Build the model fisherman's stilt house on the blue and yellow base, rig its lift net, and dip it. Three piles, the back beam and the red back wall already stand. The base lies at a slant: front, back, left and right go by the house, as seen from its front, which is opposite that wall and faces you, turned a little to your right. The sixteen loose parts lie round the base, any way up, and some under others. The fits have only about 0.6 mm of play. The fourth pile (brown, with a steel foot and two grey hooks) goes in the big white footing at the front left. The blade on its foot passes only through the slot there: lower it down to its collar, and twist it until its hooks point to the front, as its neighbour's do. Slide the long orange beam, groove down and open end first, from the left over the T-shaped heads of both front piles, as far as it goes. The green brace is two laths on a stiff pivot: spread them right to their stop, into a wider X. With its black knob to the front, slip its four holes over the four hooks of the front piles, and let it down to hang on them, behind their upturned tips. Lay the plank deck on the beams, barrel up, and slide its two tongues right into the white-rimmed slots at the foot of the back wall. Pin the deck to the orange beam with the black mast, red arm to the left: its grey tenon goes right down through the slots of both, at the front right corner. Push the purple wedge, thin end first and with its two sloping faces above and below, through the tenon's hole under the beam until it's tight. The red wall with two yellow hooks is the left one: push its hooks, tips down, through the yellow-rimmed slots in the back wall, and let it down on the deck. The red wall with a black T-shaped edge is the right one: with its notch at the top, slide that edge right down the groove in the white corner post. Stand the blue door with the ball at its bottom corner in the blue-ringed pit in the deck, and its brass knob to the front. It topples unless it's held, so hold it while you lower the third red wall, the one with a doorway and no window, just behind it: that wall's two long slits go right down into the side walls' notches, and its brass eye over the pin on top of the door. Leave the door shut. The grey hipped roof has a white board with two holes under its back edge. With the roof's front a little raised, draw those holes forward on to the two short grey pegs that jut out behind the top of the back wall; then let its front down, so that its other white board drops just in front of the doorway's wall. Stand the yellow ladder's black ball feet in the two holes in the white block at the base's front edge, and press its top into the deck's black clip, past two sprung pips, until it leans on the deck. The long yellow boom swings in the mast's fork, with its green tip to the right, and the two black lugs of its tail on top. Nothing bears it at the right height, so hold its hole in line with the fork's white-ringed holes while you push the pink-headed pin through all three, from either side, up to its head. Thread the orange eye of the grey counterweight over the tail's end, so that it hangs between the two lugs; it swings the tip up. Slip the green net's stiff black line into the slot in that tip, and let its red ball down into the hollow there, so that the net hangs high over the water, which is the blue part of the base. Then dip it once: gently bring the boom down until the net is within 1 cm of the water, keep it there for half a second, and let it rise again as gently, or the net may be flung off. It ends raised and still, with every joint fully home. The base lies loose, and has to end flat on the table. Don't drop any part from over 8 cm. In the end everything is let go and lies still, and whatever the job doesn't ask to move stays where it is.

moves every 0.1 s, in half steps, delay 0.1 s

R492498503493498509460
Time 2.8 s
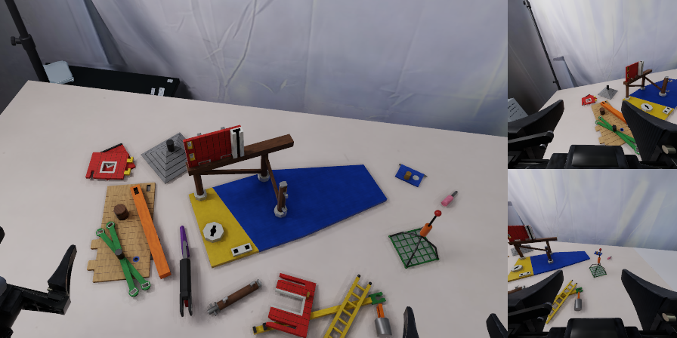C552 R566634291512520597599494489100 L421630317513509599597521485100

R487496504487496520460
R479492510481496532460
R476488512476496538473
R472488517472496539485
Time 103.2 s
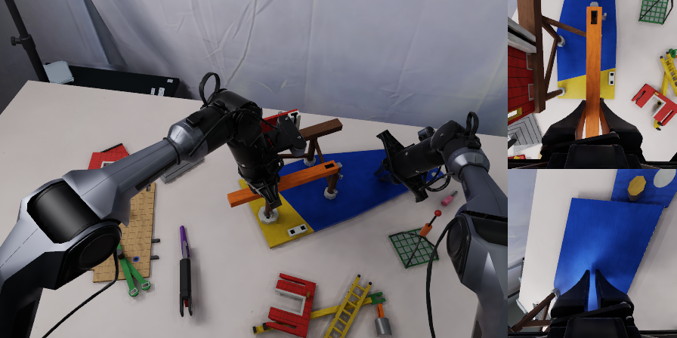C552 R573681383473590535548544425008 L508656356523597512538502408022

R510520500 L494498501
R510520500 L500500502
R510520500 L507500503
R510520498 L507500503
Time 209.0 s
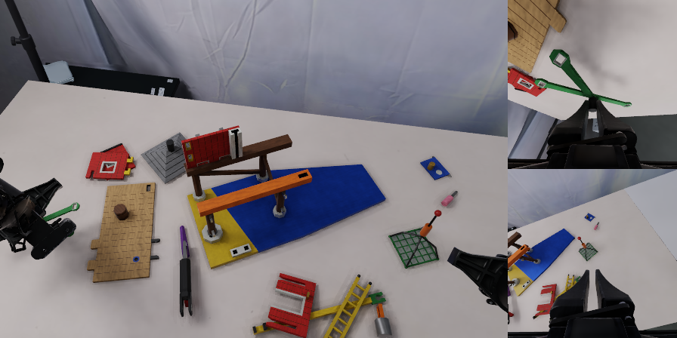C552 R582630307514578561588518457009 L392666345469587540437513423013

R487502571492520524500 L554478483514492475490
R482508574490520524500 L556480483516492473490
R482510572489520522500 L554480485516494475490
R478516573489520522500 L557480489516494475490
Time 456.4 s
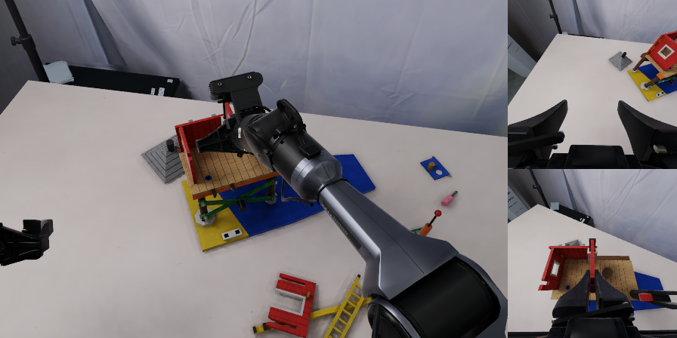C552 R492630371475570567594500535006 L411632324498570571600501501087

R502510498
R500508498
R500506500
R500506500
R500506500
R500506500
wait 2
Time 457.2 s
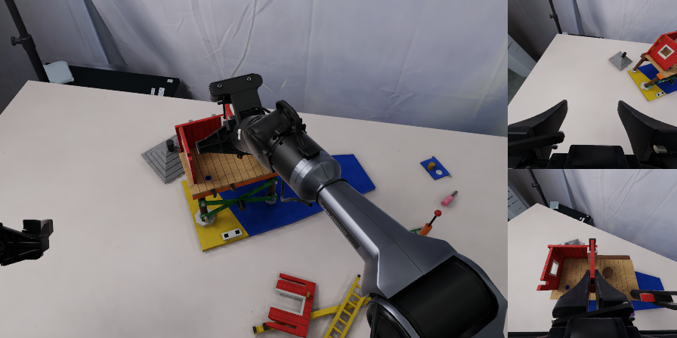C552 R492631371475570567594500535006 L411632324498570571600501501087

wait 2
R500508500
R500518500
R500524500
R500526500
R500526500
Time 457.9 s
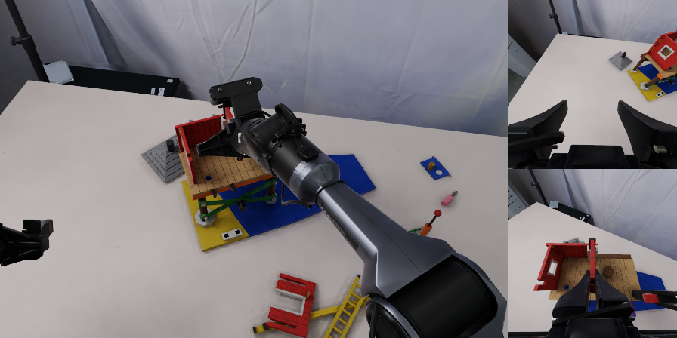C552 R492633371475570567594500535006 L411632324498570571600501501087

R500528500
R500526500
R500526500
R500520500
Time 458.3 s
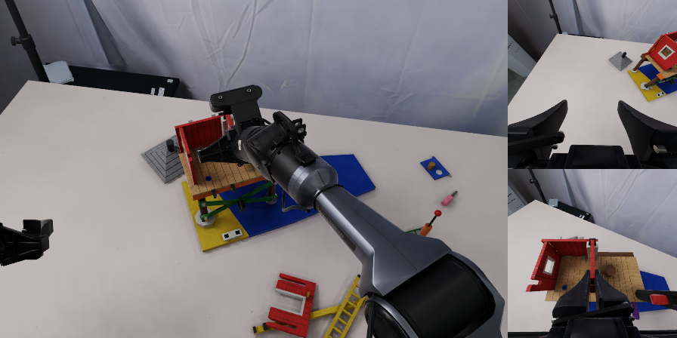C552 R492637370475570567594500535006 L411632324498570571600501501087

R500518502
R500518502
R500522502
R502526500
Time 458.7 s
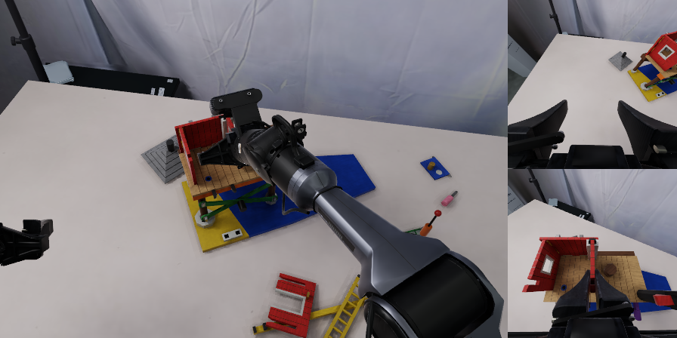C552 R492638370475570567594500535006 L411632324498570571600501501087

R502526500
R502526500
R502526500
R502526500
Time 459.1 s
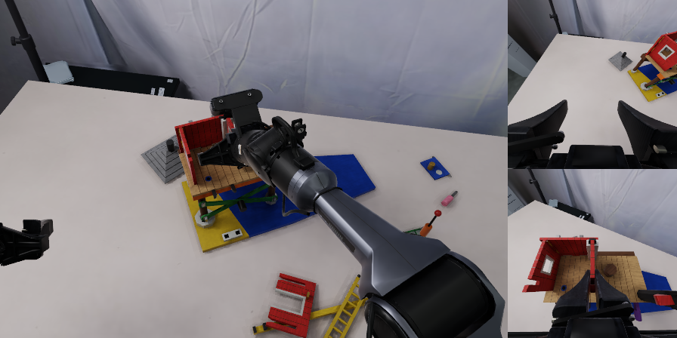C552 R492638370475569568594500534006 L411632324498570571600501501087

R502526500
R502524500
R502524500
R502526500
R502526500
R502526500
R502526500
R502526500
R502526500
R504524501
R509522503493502497496
R507522503493502497496
R507520505493500497496
R507514505493500497496
R505502505
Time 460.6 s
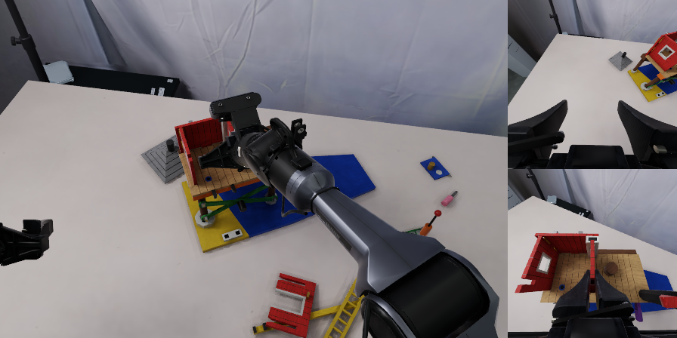C552 R492640370476571566594499535006 L411632324498570571600501501087

R505502505
R505502505496502499496
R505504503
R503506504
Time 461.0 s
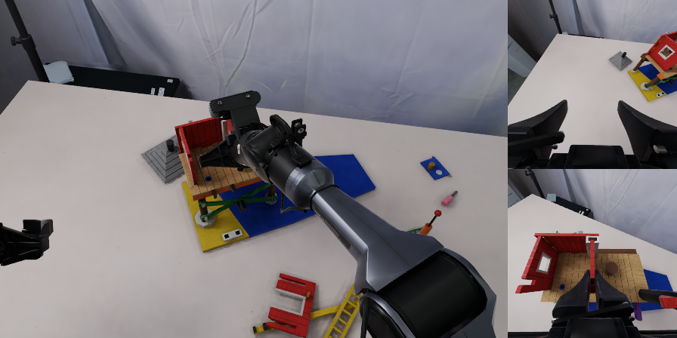C552 R492640370477572565594499535006 L411632324498570571600501501087

R503504504
R503504504
R503504504
R503504504
R503504504
R503504504
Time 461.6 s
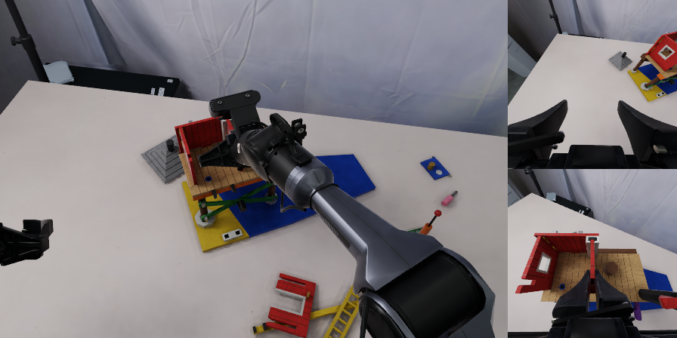C552 R492640370477573564594499535006 L411632324498570571600501501087

R503504504
R502504502
R502504502
R502504502
R500504502
R502504502
R502504502
R502502500500500500534 L500500500500500500460
R502500498500500500534 L500500500500500500460
R497490496502500500524 L500500500500500500460
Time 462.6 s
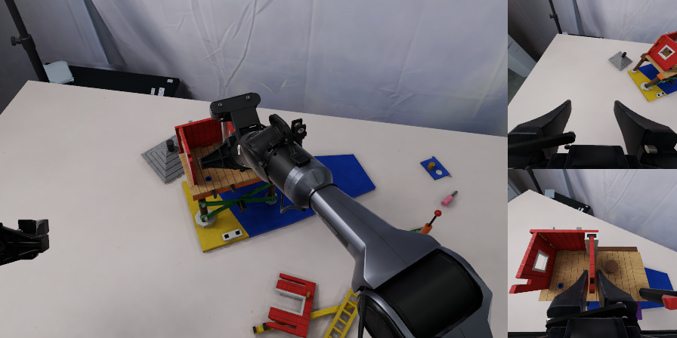C552 R492642370478574563594499535014 L411632324498570571600501501074

R488456500511498506505 L500500500500500500460
R490420488516496510500 L514480522499504494468
R493398473516496510500 L528458544498508490485
R494384466518494509500 L540446558500510486500
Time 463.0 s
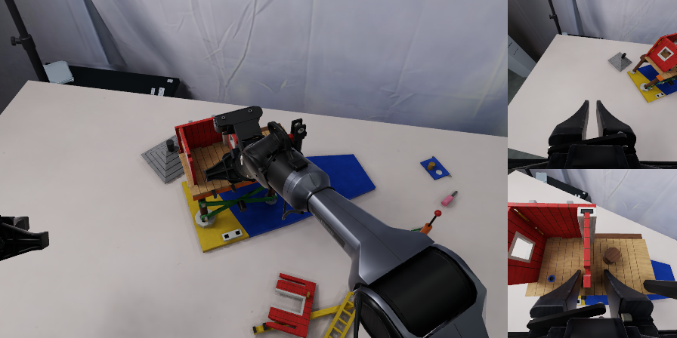C552 R495650368482579558594497533037 L411631325499570571600501501012

R492382467520494511500 L548448557498508486500
R492392465520494511500 L550452555498508486500
R488410476520494509500 L536468537496506490500
R492426477524490512500 L536472535496506490500
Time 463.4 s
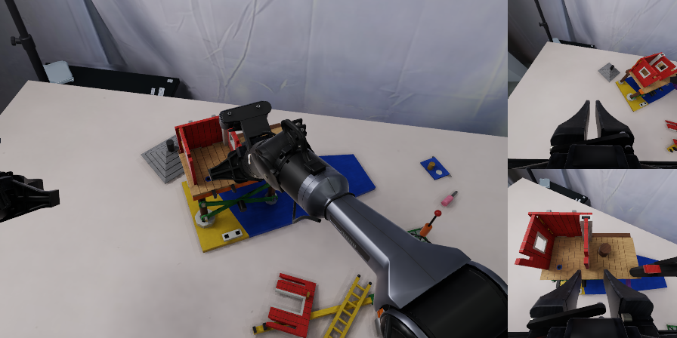C552 R498641361481578559594498533037 L418621336508569572600493496009

R500438478529488513500 L547472539496508490500
R506444477535484514500 L556466545496508488500
R500436490533488513500 L542474534497506492500
R510446496537488516500 L546478533496506490500
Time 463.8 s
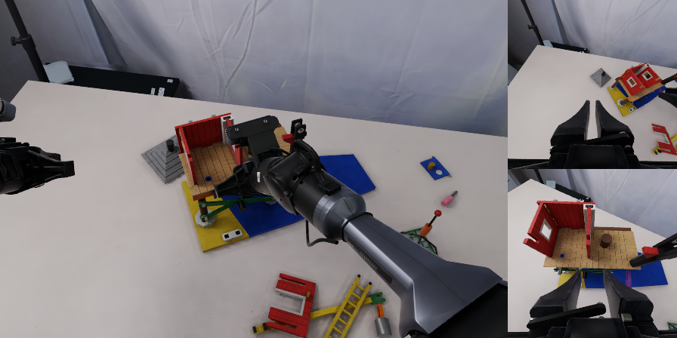C552 R500642355477576561593498537037 L426615344515569571599487492009

R520458497542488519500 L555478536494506491500
R530470495546488521500 L564472544496508488500
R516460501539490518500 L548480531497506492500
R519458505541494517500 L551486528497506492500
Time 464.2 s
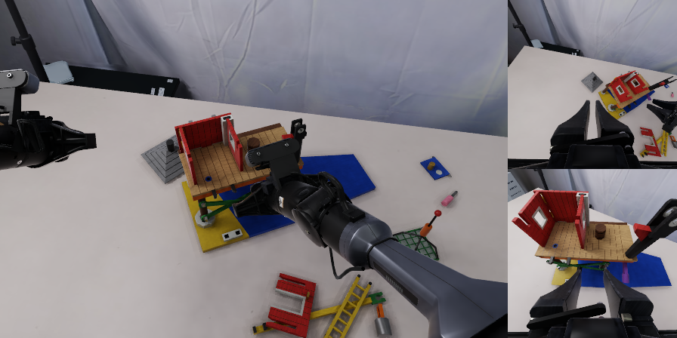C552 R506648352471568567592500540037 L434611351521568570598481489009

R529462505544496519500 L562486530494506491500
R543472505548500520500 L573482539494506489500
R530462509541500517500 L553488528495504493500
R530462509541502517500 L557490525495504493500
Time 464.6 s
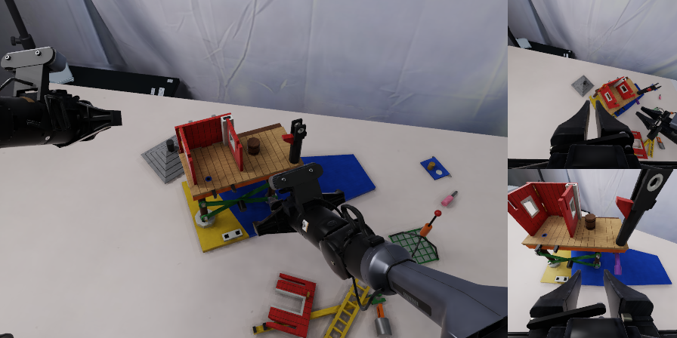C552 R514654350468558575592500540037 L444608357527568568596475486009

R536470508541506515500 L565492526495504493500
R547482504543508515500 L576490530494506491500
R536474508536506512500 L558494521495504493500
R526468512534506511500 L560496520497504492500
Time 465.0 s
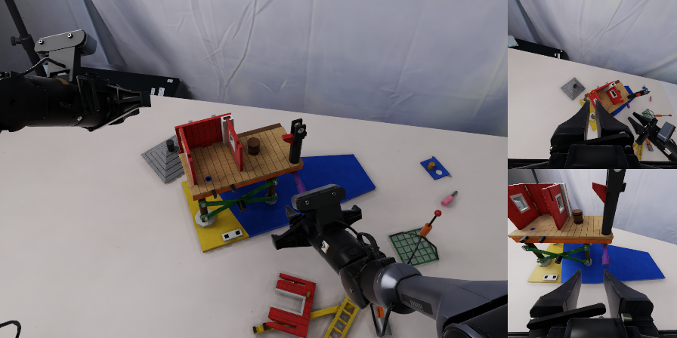C552 R522659349468547582593500536037 L454606362532568566594470485009

R522466513534506511500 L568498521497504492500
R524472512534506511500 L579496525496506490500
R518466513530506509500 L562496520497504492500
R500460526528502508500 L564498518497504492500
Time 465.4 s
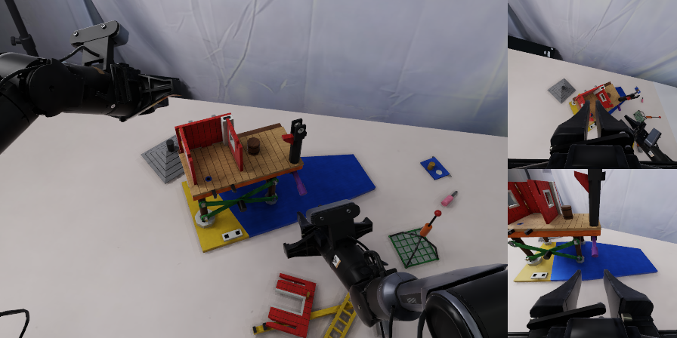C552 R528663348471540587595500531037 L466606366537568564592465484009

R486456537525500506500 L572498516497504492500
R479456546523498504500 L584500518496504490500
R479448542523498504500 L563502514499502492500
R481442534523496506500 L564504510499502492500
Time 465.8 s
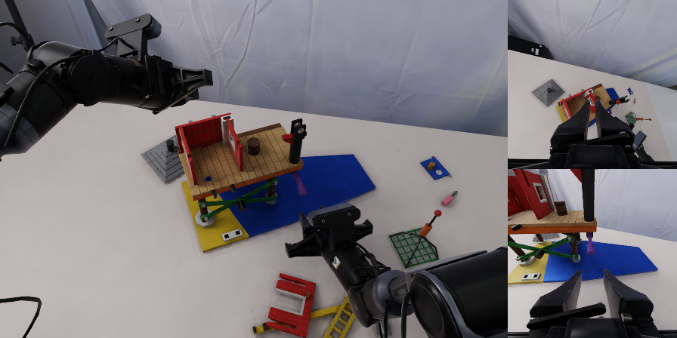C552 R528666351472538588595500530037 L477606370541567562590461483009

R482440523521496505500 L573502510499502492500
R483440521521496505500 L585502512500504490500
R483438521521496507500 L566502509501504492500
R483438521521496505500 L566504507501504492500
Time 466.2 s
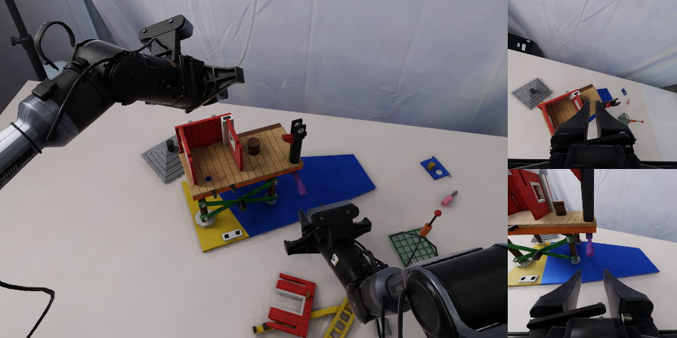C552 R528666352473537589596500530037 L489608372545566560588456483009

R485446517519498505500 L572504506500502490500
R488460510515498504500 L586504504500504490500
R493476505508498501500 L567504503501502492500
R496490501 L567506499501504492500
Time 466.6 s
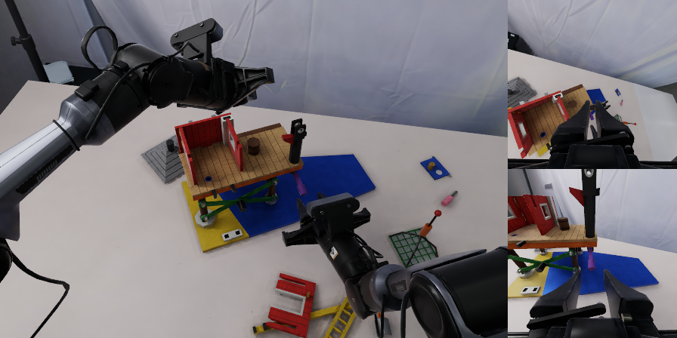C552 R527660354471530591595500530037 L501610373549565559586452482009

L573508498500504490500
L585508498502504488500
L566506497500502490500
L562510494503502491500
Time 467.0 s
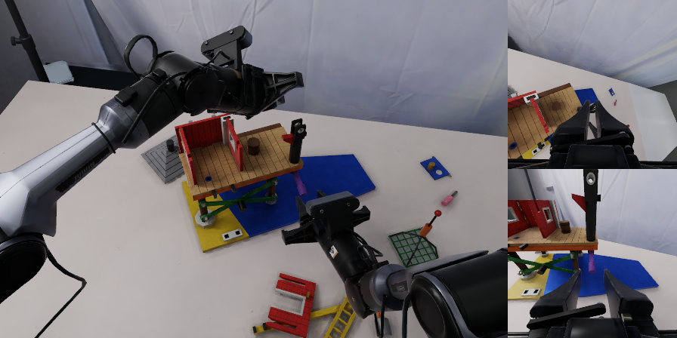C552 R526659355471529591595499531037 L512613373553563557583447481009

L560510494503504491500
L556508495505504491500
L537514494503504493500
L519520495
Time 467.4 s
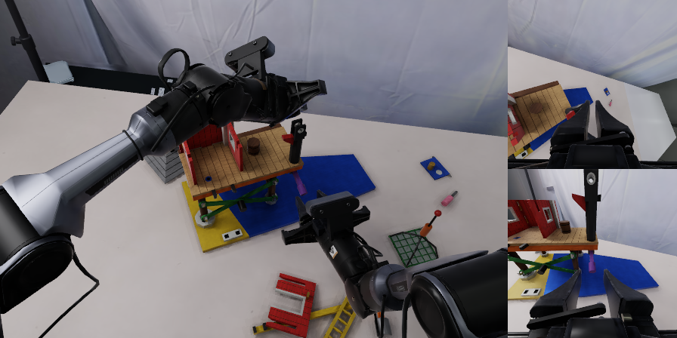C552 R526659355471529591595499531037 L521616373556560557580444480009

L508524497
L506528497
L505524495
L505514493
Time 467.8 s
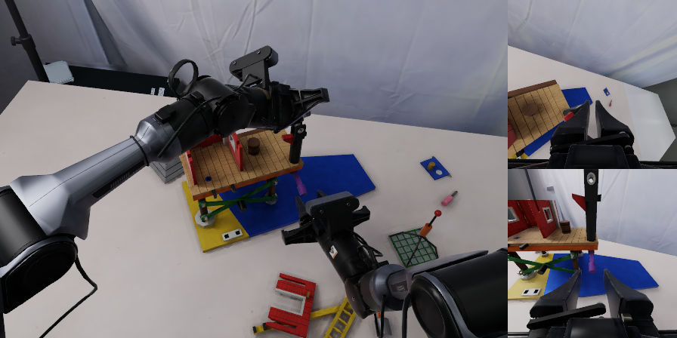C552 R526659355471529591595499531037 L522619373557559557580443480009

L505514493
L503516493
L503518493
L503520493
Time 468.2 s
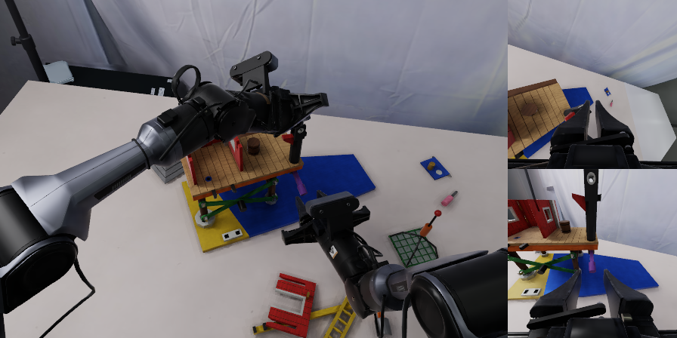C552 R526659355471529591595499531037 L523621373557559557579443480009

L505514493
L505508493
L503506493
L503506493
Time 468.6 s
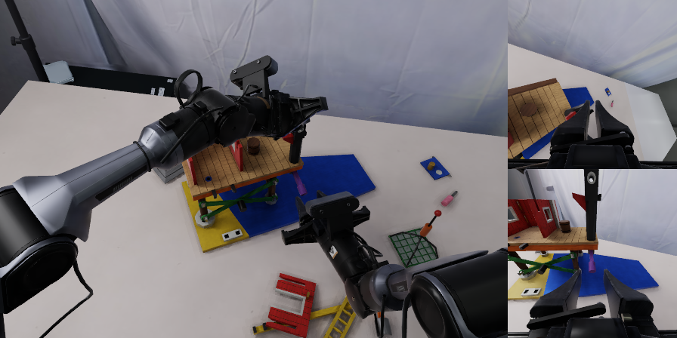C552 R526659355471529591595499531037 L523623373557558558579443480009

L503506493
L503506493
L501504496
L499504496
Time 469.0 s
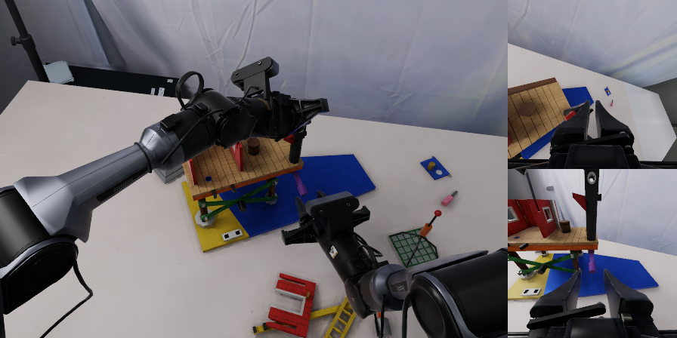C552 R526659355471529591595499531037 L523623373558558557579443479009

L499504496
L499504496
L498504498
hold
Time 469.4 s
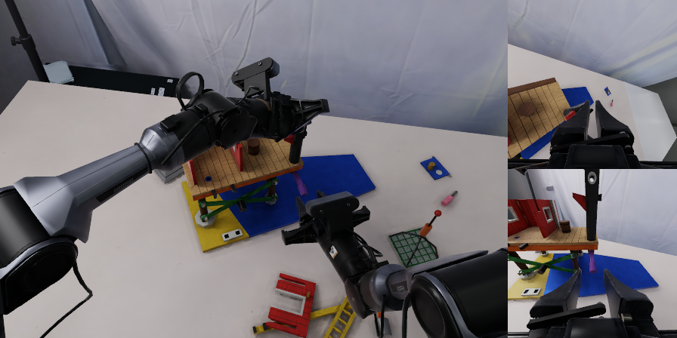C552 R526659355471529591595499531037 L523623373558558557579443479009

hold
L498508498
L498514498
L500514500
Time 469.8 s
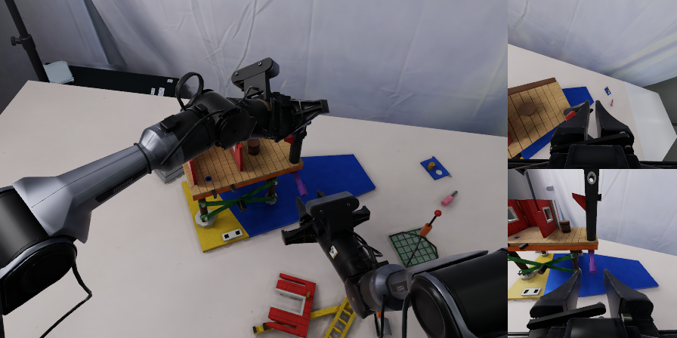C552 R526659355471529591595499531037 L523623373558558557579443478009

L500514500
L500514500
L500514500
L500514500
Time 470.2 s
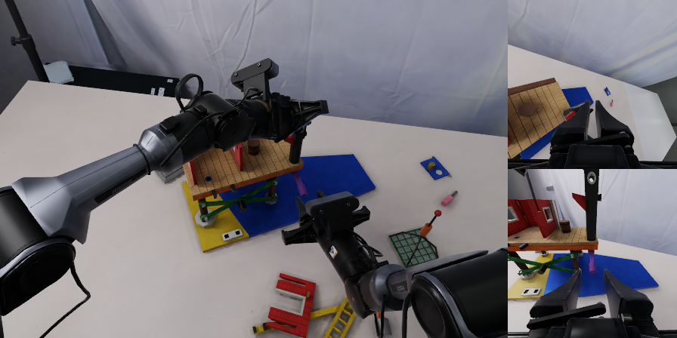C552 R526659355471529591595499531037 L523623373558557558579442478009

L500514500
L500512500
L500512500
L500512500
L500510500
L500510500
L500510500
L500508500
L498508500
L498508500
L500508500
L500506500
L500506500
L500506500
L500506500
L500506500
L500504500
L498504500
L498504500
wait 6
R496504511
R491508520498498500500
R487510529
R487512529
R486512525
R490508516
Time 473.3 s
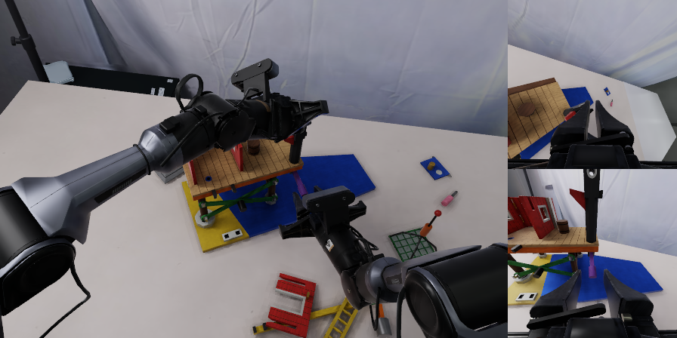C552 R525660358471529591595499531037 L523624373558557558579442478009

R492506515
R493506517
R493508519
R493508521
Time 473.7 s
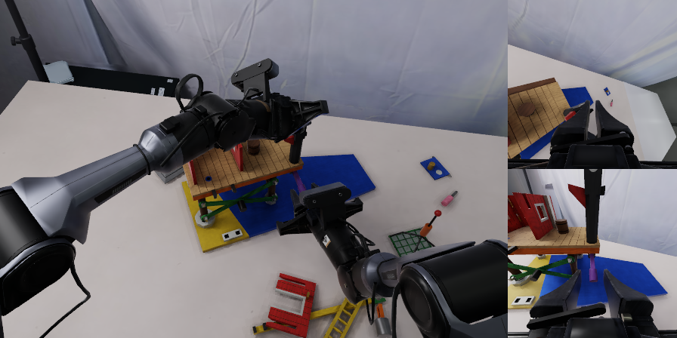C552 R524660360471530591595499531037 L523624373558557558579442478009

R494508515
R495506509
R497504505
R497504505
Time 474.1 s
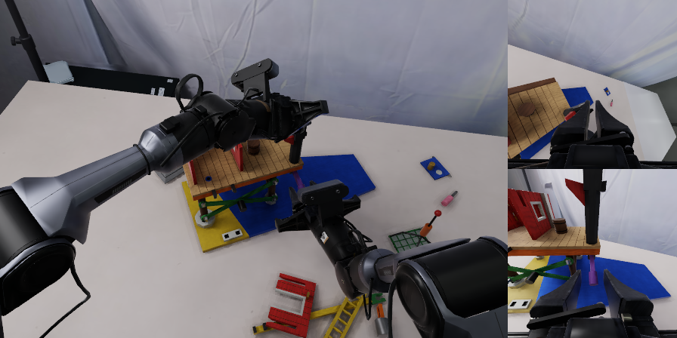C552 R524661362471530591595499531037 L523624373558557558579442478009

R495504505
R495504505
R496502503
hold
hold
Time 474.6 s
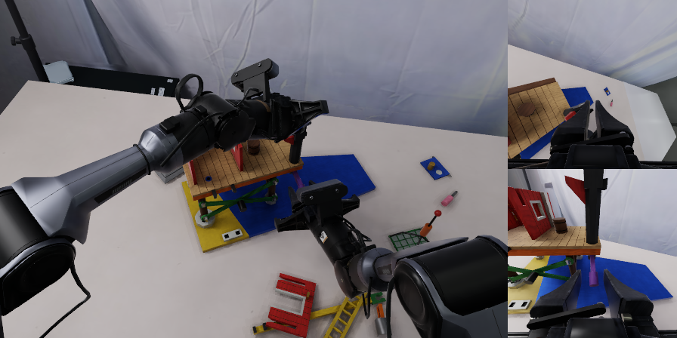C552 R523662362470530591595499531037 L523624373558557558579442478009

hold
R500500500500500502463
R500500500500500502463
R500500500500500500477
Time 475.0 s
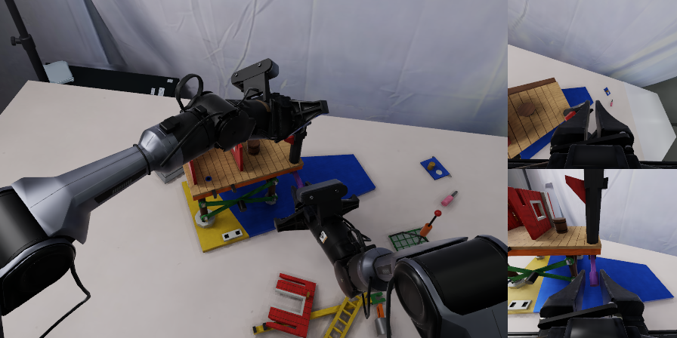C552 R523662362470530591595500532018 L523624373558557558579442478009

R500498500502500500488
R500498500502500500488
R500498500502500500488
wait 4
R502496502496500499490 L497502505
R505492503491500497490 L491504510500498500500
R503492504485500494490 L493506509
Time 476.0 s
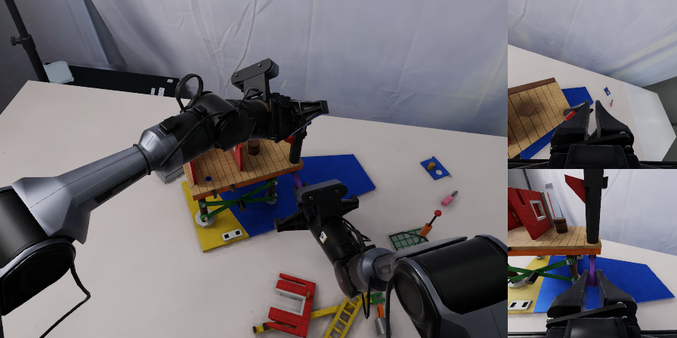C552 R523662362470530591595500532013 L523624373558557558579442478009

R503492504483500493490 L495508509
R503492504483500493490 L495508509
R502492502483500493490 L494510511
R502494502483500495490 L493510509
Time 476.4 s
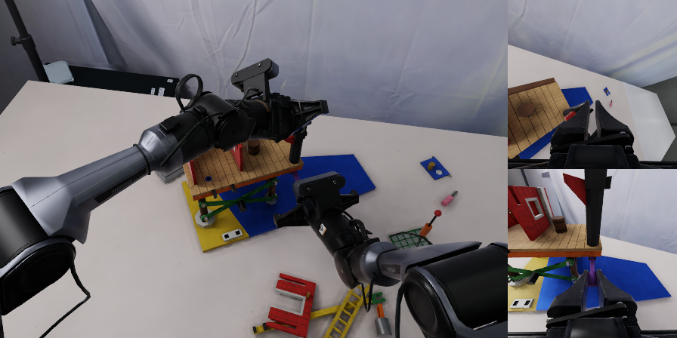C552 R523661363471538588595499532013 L523623373559557558578442478009

R504494501481500495490 L493510509
R499496504485500494490 L493510509
R495500507489500496490 L493510509
R495502507493500497490 L493510509
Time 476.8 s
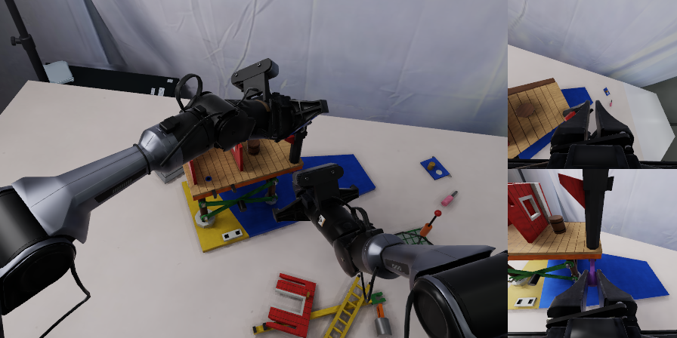C552 R523660364471545585595500532013 L523623373559557558578442478009

R497502509493500497490 L493510509
R498502511493500497490 L493510509
R496502511 L493510507
R497502507 L493510507
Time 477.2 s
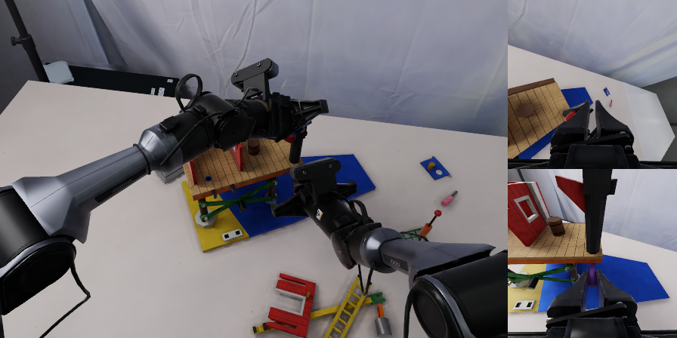C552 R522660366472547584595499532013 L523623373559557558578442478009

R498504502 L493510509
R500504502 L493510507
R500504500 L493510507
L493510507
R500504500 L493510509
R500504500 L493510507
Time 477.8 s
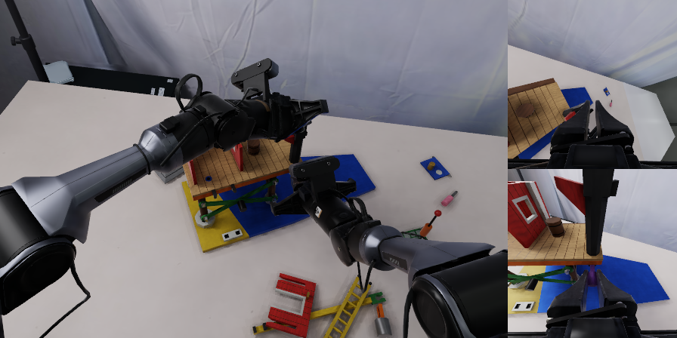C552 R522659366472548583595499532013 L523623373559557558578442478009

L493510507
R500504500 L493510509
R500504498 L493510509
R500504498 L493510507
